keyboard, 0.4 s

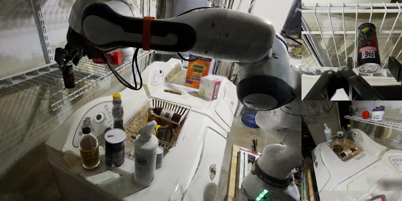R -286 241 615, -53 81 25, -42 0 -91, 61. Camera 634, 3 52 85, 100 -5 0

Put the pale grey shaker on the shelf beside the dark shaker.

> d56 r15 s8 i1 q3 l2 x10
